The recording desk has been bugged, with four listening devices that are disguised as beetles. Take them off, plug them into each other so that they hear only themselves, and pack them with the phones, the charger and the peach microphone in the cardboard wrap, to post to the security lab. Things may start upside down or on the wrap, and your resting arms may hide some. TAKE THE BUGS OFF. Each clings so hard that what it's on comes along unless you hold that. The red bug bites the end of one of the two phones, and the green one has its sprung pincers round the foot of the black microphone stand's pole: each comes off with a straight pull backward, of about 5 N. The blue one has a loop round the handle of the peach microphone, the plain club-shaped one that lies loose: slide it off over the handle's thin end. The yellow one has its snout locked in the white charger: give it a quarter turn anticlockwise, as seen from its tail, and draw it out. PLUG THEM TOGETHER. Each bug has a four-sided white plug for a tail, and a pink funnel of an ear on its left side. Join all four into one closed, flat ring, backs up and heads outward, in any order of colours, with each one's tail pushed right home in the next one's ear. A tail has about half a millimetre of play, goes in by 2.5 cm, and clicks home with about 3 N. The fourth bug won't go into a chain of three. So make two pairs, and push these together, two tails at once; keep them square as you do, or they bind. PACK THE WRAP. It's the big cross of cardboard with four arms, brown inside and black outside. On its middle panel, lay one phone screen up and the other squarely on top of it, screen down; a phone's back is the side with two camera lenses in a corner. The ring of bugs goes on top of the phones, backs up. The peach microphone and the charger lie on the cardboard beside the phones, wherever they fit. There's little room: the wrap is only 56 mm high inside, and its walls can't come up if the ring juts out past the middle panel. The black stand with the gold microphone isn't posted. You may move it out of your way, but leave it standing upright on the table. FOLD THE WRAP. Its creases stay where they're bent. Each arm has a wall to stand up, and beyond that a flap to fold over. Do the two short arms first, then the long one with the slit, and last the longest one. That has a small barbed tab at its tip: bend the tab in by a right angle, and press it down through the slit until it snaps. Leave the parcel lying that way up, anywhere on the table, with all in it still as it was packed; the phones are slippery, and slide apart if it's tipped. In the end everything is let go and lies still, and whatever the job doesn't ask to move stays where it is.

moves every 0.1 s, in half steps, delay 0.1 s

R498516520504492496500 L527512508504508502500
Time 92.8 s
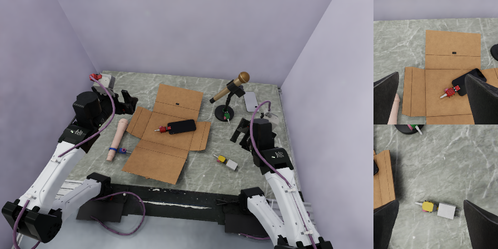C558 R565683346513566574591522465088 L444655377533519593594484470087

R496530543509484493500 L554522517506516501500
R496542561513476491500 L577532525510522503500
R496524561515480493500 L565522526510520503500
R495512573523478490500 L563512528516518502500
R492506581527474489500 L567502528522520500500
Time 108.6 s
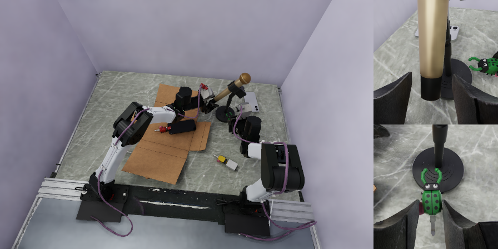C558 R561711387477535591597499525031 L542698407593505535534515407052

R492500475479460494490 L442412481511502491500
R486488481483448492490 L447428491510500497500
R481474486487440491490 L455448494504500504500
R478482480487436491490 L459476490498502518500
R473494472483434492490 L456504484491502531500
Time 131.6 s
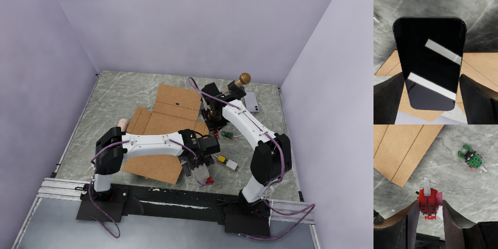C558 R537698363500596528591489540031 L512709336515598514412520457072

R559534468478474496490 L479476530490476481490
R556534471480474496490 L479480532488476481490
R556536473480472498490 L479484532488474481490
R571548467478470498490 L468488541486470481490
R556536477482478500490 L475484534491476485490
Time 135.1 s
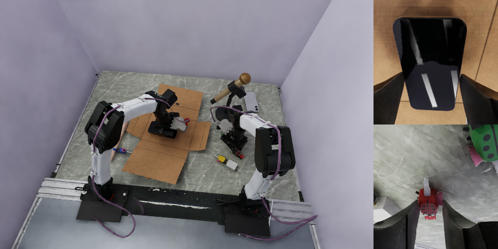C558 R567729351500600499573501568031 L476724377523597498475504403072

L502504496
hold
hold
hold
hold
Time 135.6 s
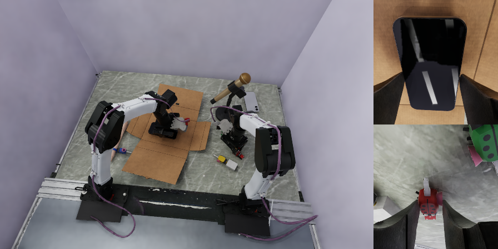C558 R567729351500600499573501568031 L477724376524597496476503403072

hold
R500498500500500500518
R500498500500500500518
R500498500500500500517
hold
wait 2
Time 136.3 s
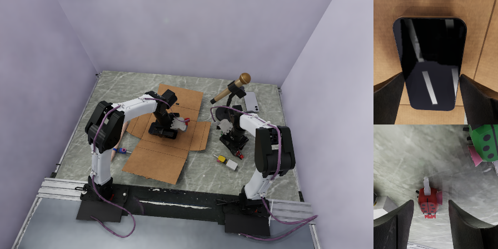C558 R567729351500600499573501568047 L477724376524597496476503403072

hold
R500494500 L506510503
R500488500 L514522505502500504490
R500478500 L512526503
R500470502 L512526503
R500456504 L508512501
R499444510 L508502501
R499438512 L508500499
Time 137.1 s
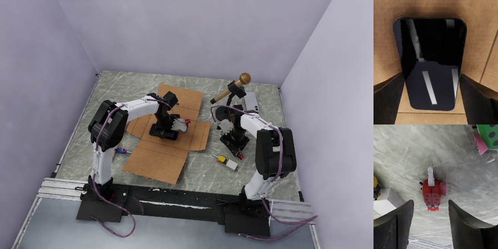C558 R567726349500600498573502568047 L477729377523597496477502403072

R499438510 L508498497
R497456494502496502500 L506498497
R494470480505492506500 L506498497
R486480459509484511500 L506498497
R480486442512476517500 L506498497
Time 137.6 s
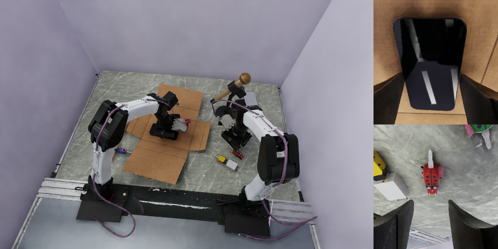C558 R566717349499600502572500569047 L477729377523597497477502403072

R481494452507478515500 L504498498
R478496462509476515515 L504498498
R477500470507478515515 L504498498
R476506462505476516511
R479502472507480513500
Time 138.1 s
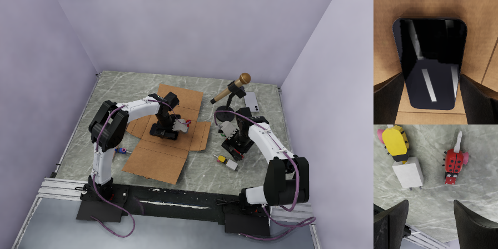C558 R565714339490599507565501576061 L478729377522598498476503403072

R480500478507482513500
R482502480505484512500
R484504481503484510500
R484504481503484510500
R484504483501486508500
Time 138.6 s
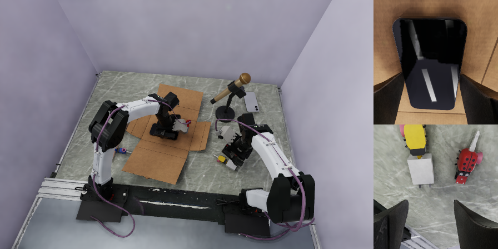C558 R563713335484598512559500581062 L478729377522598498476503403072

R484506481501488508500
R484506481501488508500
R487506485499490506500
R489506491496492504500
R492508497496494504500
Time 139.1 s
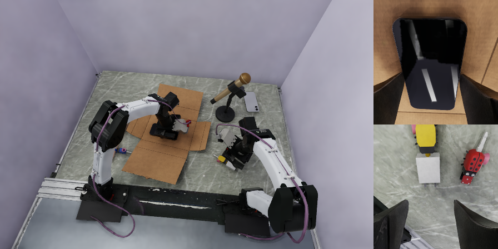C558 R562713332481597514555499583062 L478729377522598498476503403072

R492508499496494502500
R492508499496494502500
R490508499496494502500
R492508499496496502500
R494508499
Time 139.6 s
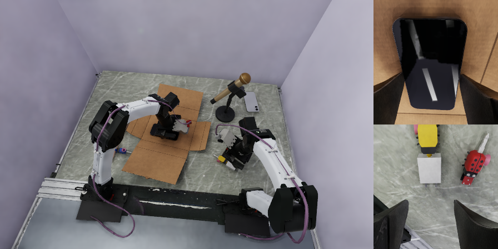C558 R562713332480597513554500584062 L479729376523597497476503403072

R496506500 L493500507
L493500507
L496500504
L494500505
L494500505
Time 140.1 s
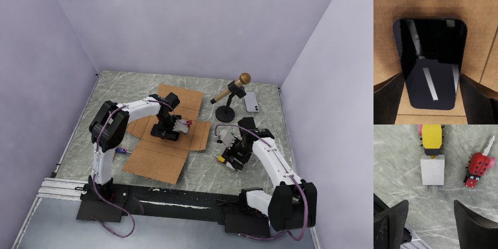C558 R561714331479597511553502585062 L479729376523597497475503403072

L494500505
L494500505
L494500505
L496500504
L496500504
L496500504
L496500502
L496500502502500500516
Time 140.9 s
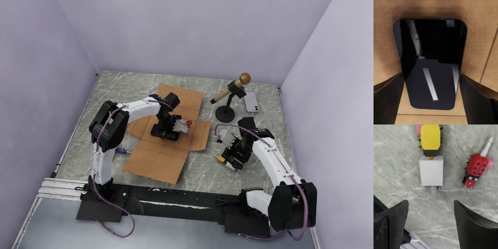C558 R561714332479597512553501585062 L479729376523597497475503403072

L498500502500500500516
L498500500500500500515
hold
hold
hold
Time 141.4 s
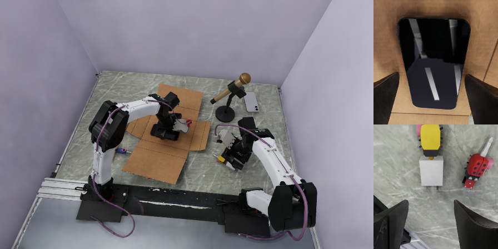C558 R561714332479597512553501585062 L479729377523597498476504403086

hold
R496520500502500502500 L500496498
R490540505504498504500 L500490498
R488556505 L498480498
R485554513 L498472498
R488534521506500503500 L500470500
R488524523508502503500 L502458504
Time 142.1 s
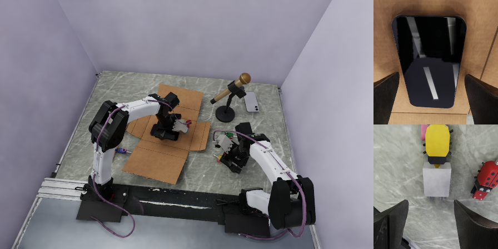C558 R560722330479597510551503586062 L478728376522598497476502403086

R490520523508504503500 L501452506
R491522515506504501500 L501446506
R493516511 L503452506504502496500
R495510511 L503456506
R497504510504506502500 L500462504
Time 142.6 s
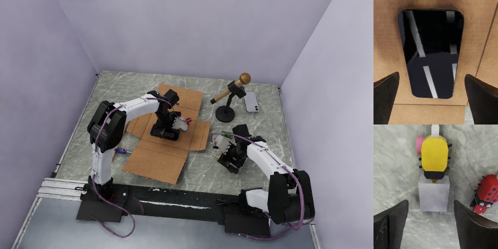C558 R559727332478597512550501586062 L478724376522598497476502403086

R499506508 L500462502
R499508506 L502458504
R498508504 L502456504
R498506504 L505458506504502496500
R498504504 L504466504
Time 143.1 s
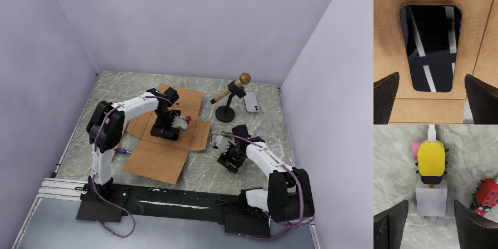C558 R559728332478597513551500586062 L477721376522598496476502403086

R498500504 L504472502
R498500504 L504476502
L504478504
L504478504
L505478506504500496500
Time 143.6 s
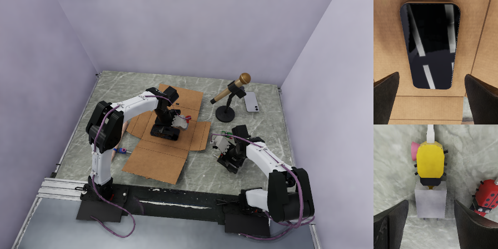C558 R558729333478597514551500586062 L477719376521598496476502403086

L504484504
L502492502
hold
L500506498
L502504498
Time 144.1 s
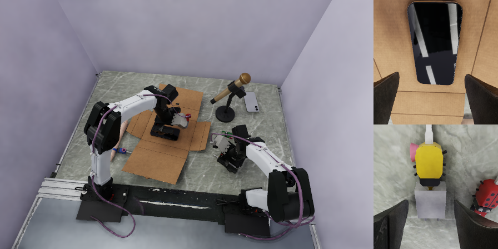C558 R558729333478596514553500585062 L478716377523597498475504403086

L502504498
L502504498
L502504498
L502504498
L502504498
L500504500
L500504500
R500498500500498500460 L500504500
R500498500500498500460 L500504500
R500498500500498500460 L500504500
R500498500500498500465 L500504500
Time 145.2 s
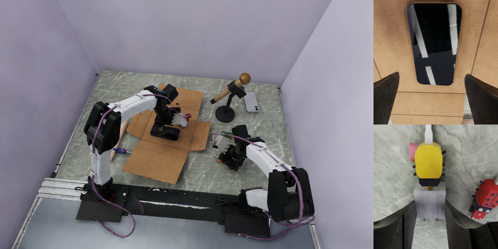C558 R558729333478596514553500585037 L478716377523597498475504403086

R500500500500500500465 L500504500
R500500500500500500465 L500504500
R500480500 L498492504493492491500
R500460500 L499480510484486479500
R498442502 L497468514477478470500
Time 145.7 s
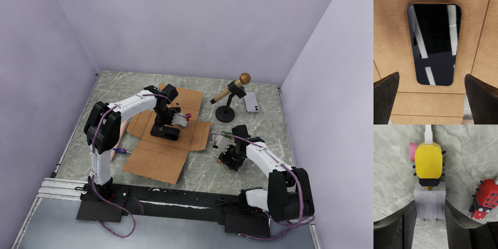C558 R558728332478597513553501585036 L478716377525597497476503403086

R497426506 L498460516473472464500
R487428513501502508490 L501464508468472463500
R479436512495502514490 L504466500464474461500
R462440520490506525490 L508468495464476461500
R446438527487508535490 L508466495466476461500
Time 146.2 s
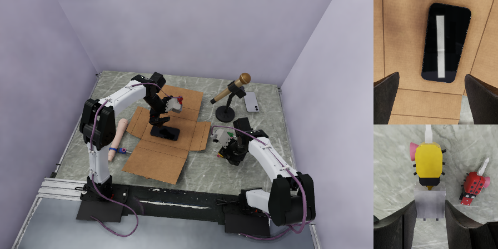C558 R557717336475596515552500585036 L476708383546589492493495400086

R450450523487508533490 L509472493471480469500
R444446527485510538490 L512472495473482470500
R441444530484512540490 L512470499473482470500
R444446529485512538490 L512474499475484472500
R439444536486514543490 L508470501473480470500
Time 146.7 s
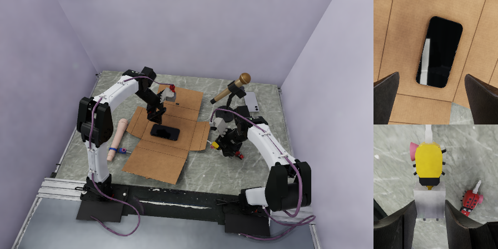C558 R547709343459591509552515584036 L475703384562577488503482402086

R435442534486516545490 L506468501473480468500
R441446530486514542490 L508470501475482470500
R435442536486514543490 L509466505475480468500
R431440541484514548490 L509464507473480466500
R441446536486512543490 L511470505477482470500
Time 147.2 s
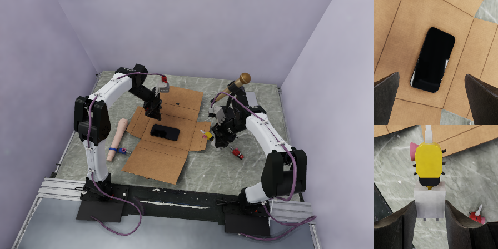C558 R538702350442582507553531579036 L474698386575565487511469406086

R435444540486512545490 L509466509475482466500
R430440545489512549490 L509464511475480464500
R438442544492512545490 L511470509479484468500
R433440553495512549490 L507468511477482466500
R427436553493510551490 L507468507475480464500
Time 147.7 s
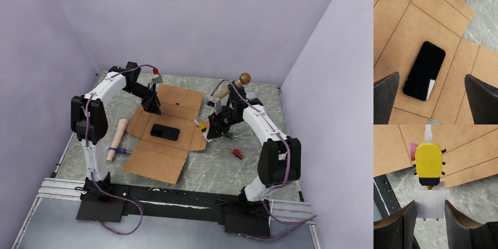C558 R528696356427568504550549572036 L474692389586551490516456412086

R436440550494508545490 L506474503477484470500
R431436557495508549490 L505466506477482468500
R425432555495508551490 L505448510481480464500
R434436546496506547490 L507450505485484467500
R431432553497506549490 L503440508485482465500
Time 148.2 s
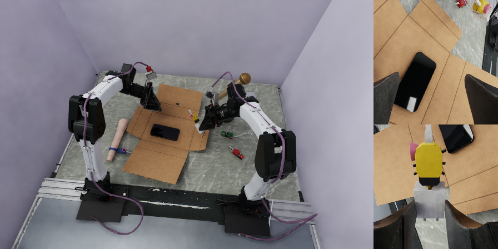C558 R518692364415552507544563564036 L474690391593536495519439423086

R429432557495508553490 L503432514486480461500
R440440548496506545490 L503442508489484467500
R436446546493504549490 L501436514489482465467
R432446547491504551490 L502428522490482463467
R445454537494502543490 L501438514493486469475
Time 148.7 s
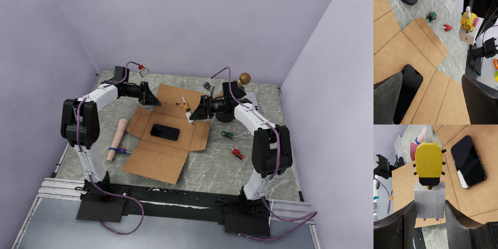C558 R507685374406532512532575558036 L474686393598520505518427434067

R442452542494504545490 L500432516493484467500
R440444546499504548490 L498424516493480465500
R451446539502504542490 L497432510497484470500
R453454535502504540490 L495432511497482470500
R459452530502504538490 L495436513495480472500
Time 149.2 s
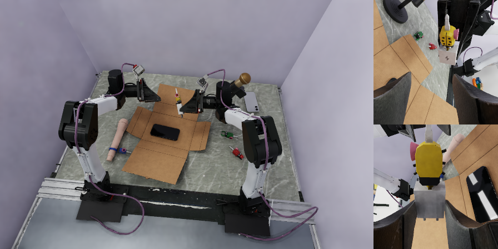C558 R496683382402511514517585550036 L474679395599505513511417445054

R465452529503506536490 L493452515494480476500
R469456531505508532490 L493466515492480479500
R473450533507510529490 L494478517492480483500
R477442534511512527490 L495488514493482485500
R483442530514512523490 L501494516495484488500
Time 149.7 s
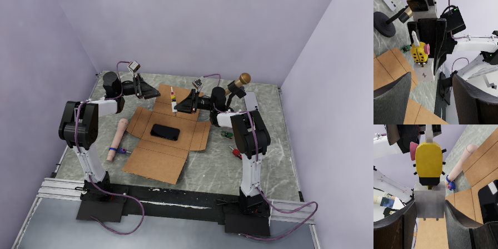C558 R490684385401498514504590544036 L473671396598494519505414449054

R490448525514510519490 L508498517497486492500
R494454521513510515490 L514502517497488494500
R496458520511510513490 L517504514499490494500
R496462520511510511490 L523502514500490496500
R496464518511508511490 L519502512502492496500
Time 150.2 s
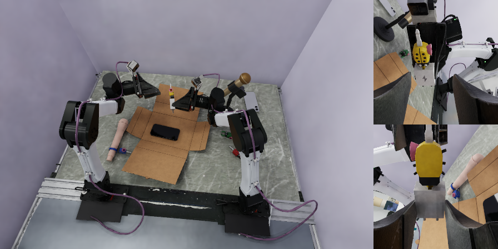C558 R488681387402492516500590544036 L473670398597492523504413451054

R498468518511508509490 L519498510502492496500
R498468518511508509490 L513498511504492496500
R500468516511508509490 L511498511504492498500
R500468516511508509490 L511498509504492498500
R499472514511508507490 L511496509504494498500
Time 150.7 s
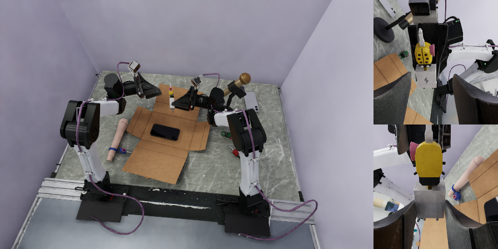C558 R487680388402490517499589545036 L475671398597492524504412452054

R499480510509506505490 L509498507504494498500
R501490506 L505498506
R500496502 L500500504
hold
hold
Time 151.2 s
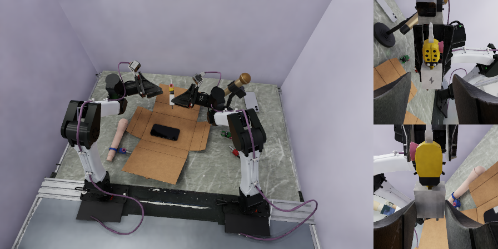C558 R487677389403486519498587549036 L476670399596490526505413451054

hold
L500504498
L500504498
L500504498
L500504498
L500502498
L500502498
L516500502500494496500
L531498505499490492500
L537498509499488490500
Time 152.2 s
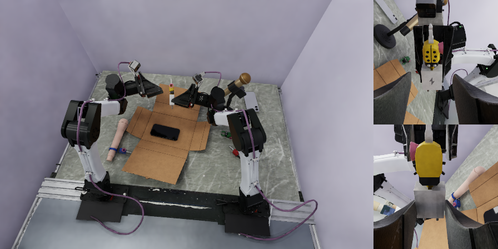C558 R487677389403486519498587549036 L477670399596490527505414450054

L535494511497490492500
L526492516497490494500
L520488516498492496500
L518488516498494496500
L512490517
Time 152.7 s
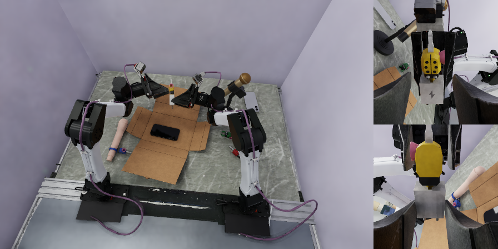C558 R487677390403486519498587549036 L483671400594487530504414450054

L516488517
L518484516
L518478516
L513480513
L507482513
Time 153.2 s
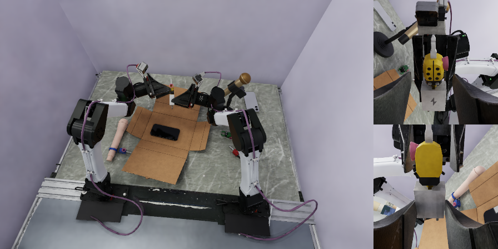C558 R487677390403487519498587549036 L486671401594487531504413451054

L503484512
L503484512
L503484512
L503484512
L503486508
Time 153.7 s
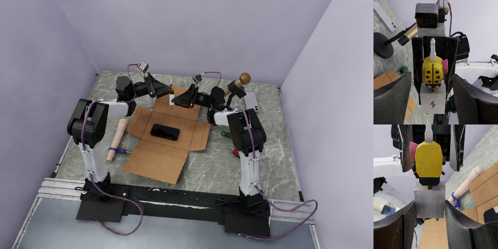C558 R487677390403487519498587549036 L486670401594487532504413451054

L502492504
hold
hold
hold
hold
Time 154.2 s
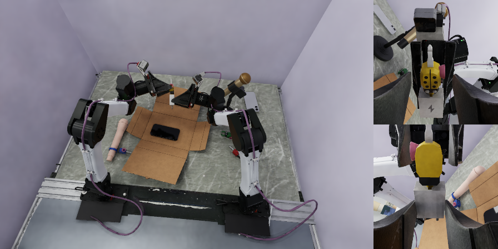C558 R487677390403487519498587549036 L487669402594487532504413451054

L500498500500500500460
L500498500500500500460
L500498500500500500460
L500498500500500500471
L498498500500500500471
